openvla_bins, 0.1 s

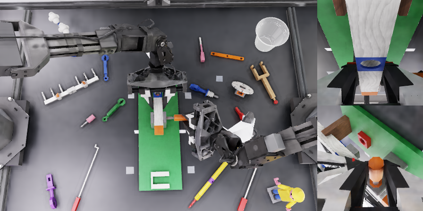R 70 36 754, -49 -41 77, 3 87 48, 16. L -1 1 768, 2 73 68, 100 -4 0, 24. Camera 800, -1 -29 -96

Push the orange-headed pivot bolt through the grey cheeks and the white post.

125 128 128 128 128 128 0 128 128 128 128 128 128 0
